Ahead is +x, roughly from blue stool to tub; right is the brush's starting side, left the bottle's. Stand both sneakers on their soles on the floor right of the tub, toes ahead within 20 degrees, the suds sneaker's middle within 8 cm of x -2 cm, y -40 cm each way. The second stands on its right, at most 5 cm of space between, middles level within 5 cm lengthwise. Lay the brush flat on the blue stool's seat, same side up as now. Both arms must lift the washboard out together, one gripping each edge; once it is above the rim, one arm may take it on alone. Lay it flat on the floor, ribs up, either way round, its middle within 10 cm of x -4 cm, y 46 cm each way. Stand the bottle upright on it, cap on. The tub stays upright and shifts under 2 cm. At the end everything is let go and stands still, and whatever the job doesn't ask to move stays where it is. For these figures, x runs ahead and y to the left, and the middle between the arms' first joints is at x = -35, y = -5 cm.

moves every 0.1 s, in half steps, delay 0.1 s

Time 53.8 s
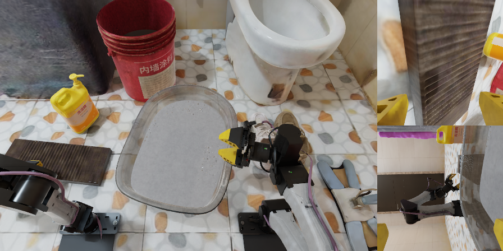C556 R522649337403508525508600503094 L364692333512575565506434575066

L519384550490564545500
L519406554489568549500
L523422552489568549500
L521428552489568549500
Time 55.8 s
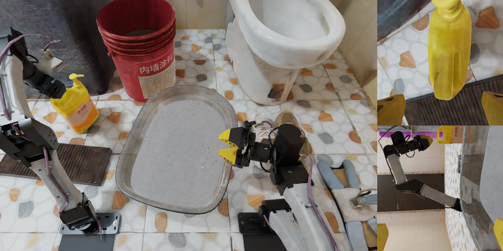C556 R522649337403508525508600503094 L378648395495594534588520457072

L504490504503504506500
L502490502
L504490504
L505490506
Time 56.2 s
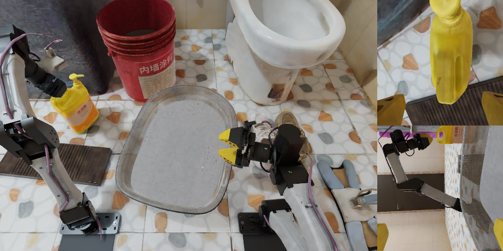C556 R522649337403508525508600503094 L378648396494594534587521456072

L505490506
L504490504
L502490504
L500490504
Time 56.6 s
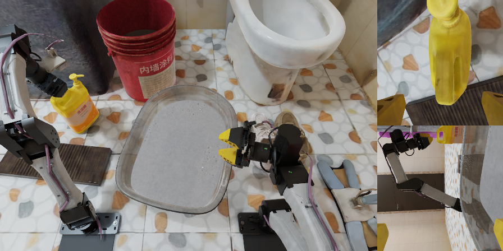C556 R522649337403508525508600503094 L379648396494594534586522455072

L498492502
L498492502
L500494500
L500496500
